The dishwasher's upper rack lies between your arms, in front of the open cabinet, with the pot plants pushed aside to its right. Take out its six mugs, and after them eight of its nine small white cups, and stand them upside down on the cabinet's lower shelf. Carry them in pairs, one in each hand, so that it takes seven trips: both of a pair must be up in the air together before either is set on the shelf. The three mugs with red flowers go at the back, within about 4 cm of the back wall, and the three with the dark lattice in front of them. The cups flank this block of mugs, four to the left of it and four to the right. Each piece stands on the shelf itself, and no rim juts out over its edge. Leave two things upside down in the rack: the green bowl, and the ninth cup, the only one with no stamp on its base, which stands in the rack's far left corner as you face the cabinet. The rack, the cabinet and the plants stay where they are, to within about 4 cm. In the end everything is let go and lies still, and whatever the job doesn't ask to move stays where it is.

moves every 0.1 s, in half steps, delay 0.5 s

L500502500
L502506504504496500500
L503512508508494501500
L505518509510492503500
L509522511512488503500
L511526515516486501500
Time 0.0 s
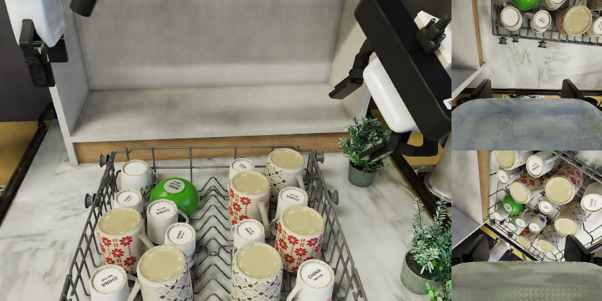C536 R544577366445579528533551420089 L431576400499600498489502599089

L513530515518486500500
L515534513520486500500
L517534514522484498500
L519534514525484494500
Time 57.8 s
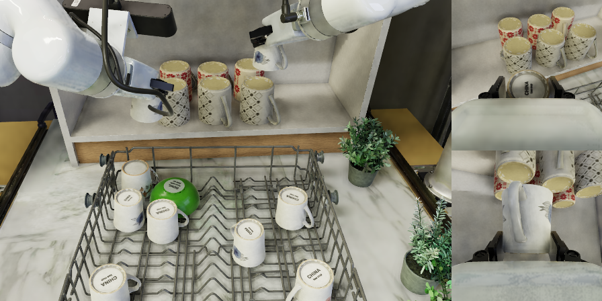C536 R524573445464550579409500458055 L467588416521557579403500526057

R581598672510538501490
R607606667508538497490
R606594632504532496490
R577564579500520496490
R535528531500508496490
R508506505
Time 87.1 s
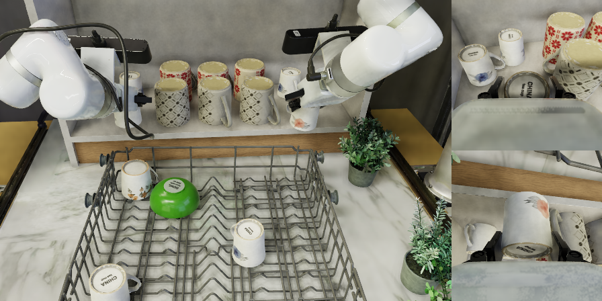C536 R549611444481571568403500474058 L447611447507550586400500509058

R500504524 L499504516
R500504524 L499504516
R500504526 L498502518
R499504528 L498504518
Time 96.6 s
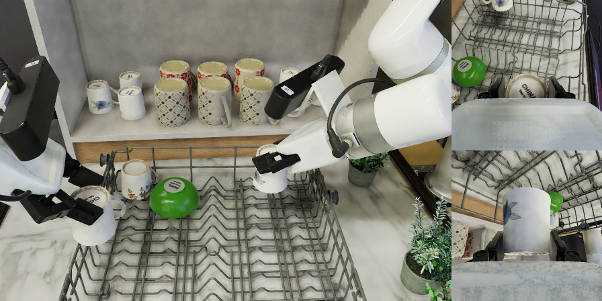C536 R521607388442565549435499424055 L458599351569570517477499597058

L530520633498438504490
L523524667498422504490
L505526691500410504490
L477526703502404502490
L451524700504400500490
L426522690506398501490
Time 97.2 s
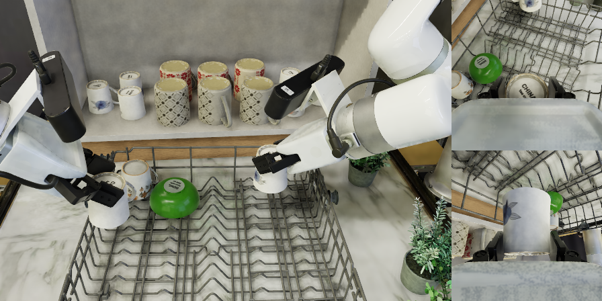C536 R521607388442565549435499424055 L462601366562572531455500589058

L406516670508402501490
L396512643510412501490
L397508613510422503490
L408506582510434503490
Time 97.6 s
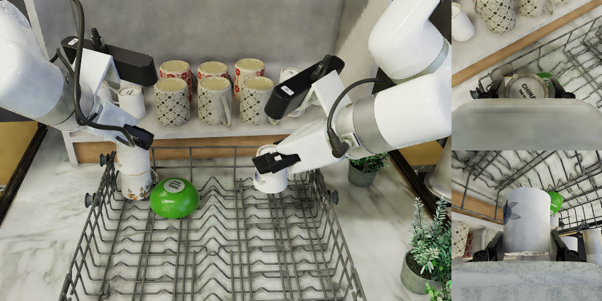C536 R521607388442565549435499424055 L458607412521572566405499531058

L431502556508452503490
L459502530504474502490
L485500511502490500490
hold
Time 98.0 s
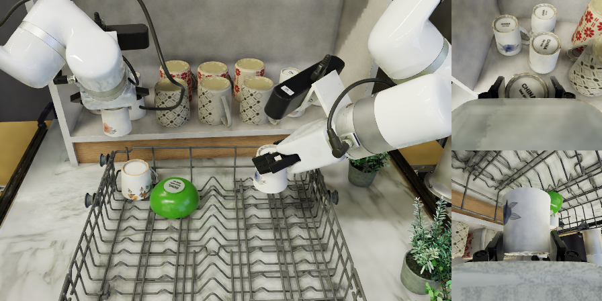C536 R521607388442565549435499424055 L439610441478568570404499470058

hold
hold
hold
R504502526500510500490
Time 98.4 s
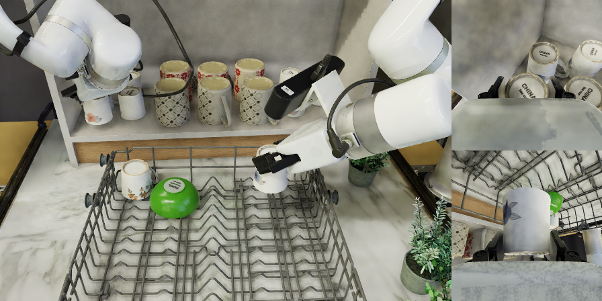C536 R521607388442565549435499424055 L426610451456564563418500443058

R517510598500538500490
R544516681500574500490
R583520729502598500490
R627518735506608501490
R661512710510610499490
R670506662510600497490
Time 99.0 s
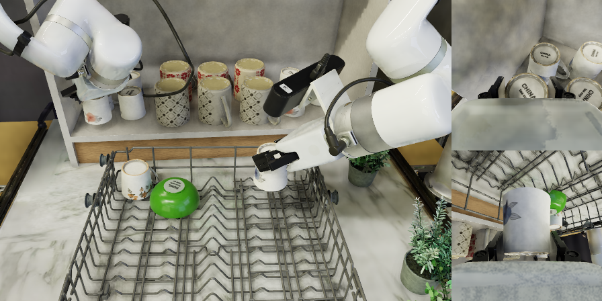C536 R523607397448565556426499433055 L426610451456564563418500443058

R647502606510578497490
R593498557506548497490
R536498519502518498490
R506500505
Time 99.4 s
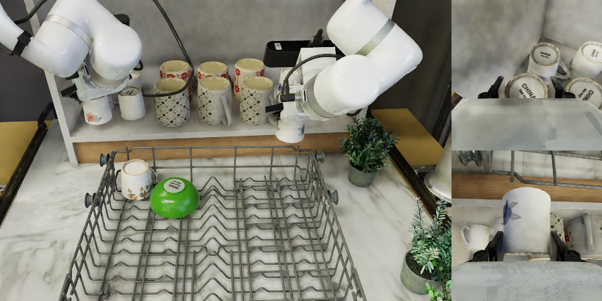C536 R548611444504562579400499505055 L426610451456564563418500443058

hold
hold
hold
R501504512500500500506 L500504500500500500506
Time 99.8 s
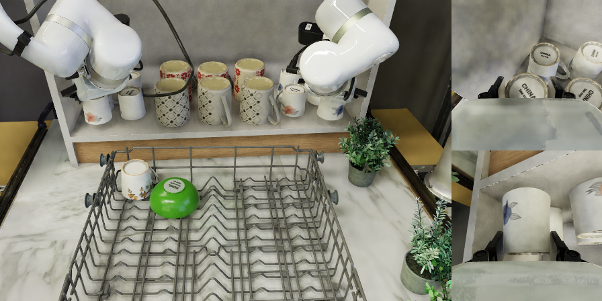C536 R569611458534557574409500542055 L426610451456564563418500443058

R500510522 L502508500
R502514526 L502512500
R502514526 L500512500
R503508516 L500506500
R501510506 L500510502
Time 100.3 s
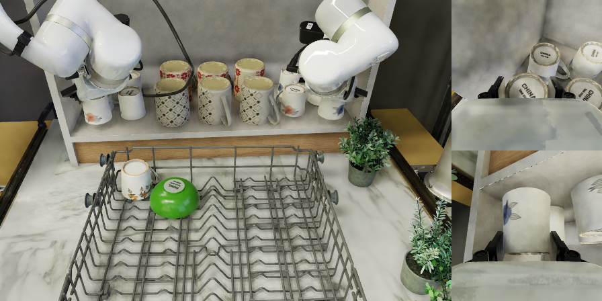C536 R569611459535558574409500542055 L426610451456564563418500443058

R500516502 L500516502
R502512500500498498514 L498512500500500502514
R502504500500498498509 L500504500500500502509
R500500500500500500506 L502500500500502500506
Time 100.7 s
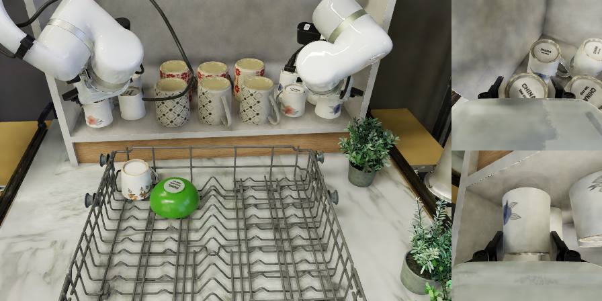C536 R569614464535557574410500543055 L426612451456564563418500443058

hold
hold
hold
R488480473491500505500 L516478477
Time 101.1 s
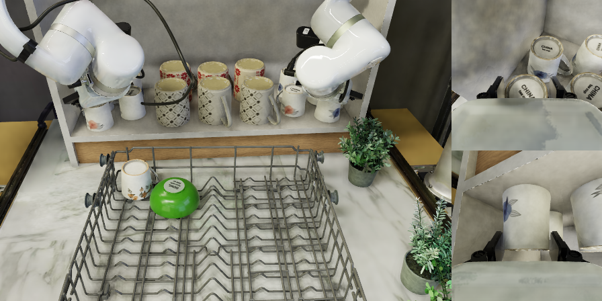C536 R569616464535557574409500542061 L426614452456564563418500443064

R475460445481500508500 L530454455
R460438432489500509507 L548436440500500498504
R459428426498500504507 L552430433
R490432417500498502506 L525432422
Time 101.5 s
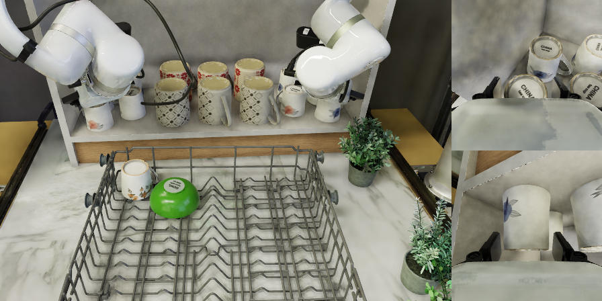C536 R569616464534557574409500542064 L426614452456564563418500443067

R520438413 L494436413
R534440415 L486440430
R534440415 L491442449
R534440415 L490442455
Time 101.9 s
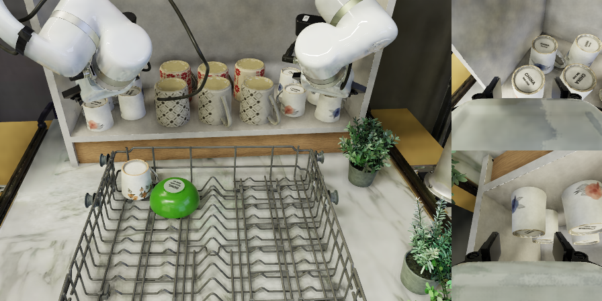C536 R564607453533564569410501543067 L432605442455564563418499443069

R534440415 L492442455
R534440413 L488442435
R534440413 L482440416
R534440413 L480440410
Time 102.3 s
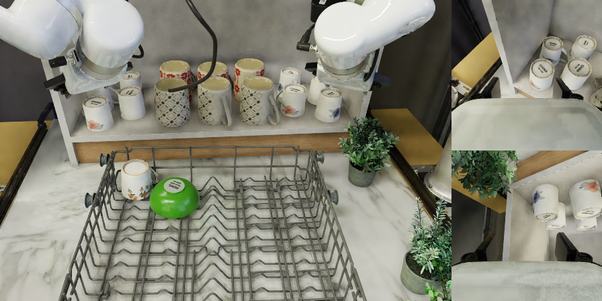C536 R569594435533563570410501543071 L432592426455564563418499443070

R534440413 L480440410
R517466449 L491466449
R501492484 L501490486
R500500500
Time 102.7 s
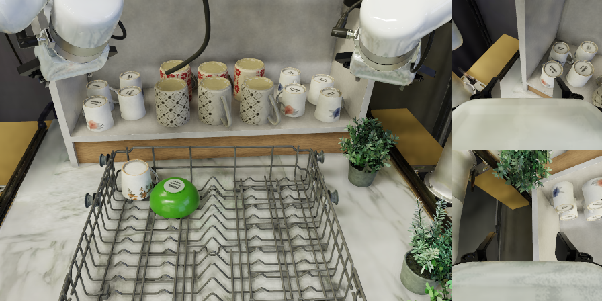C536 R578581417533564570410500543071 L428580414455564563418499442070

hold
hold
hold
hold
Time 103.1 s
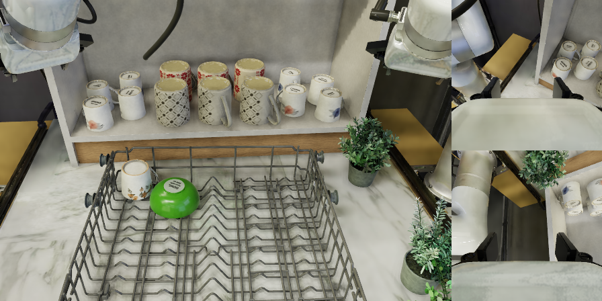C536 R583572404532564570409500542071 L425570400456564563418500443070

hold
hold
hold
hold
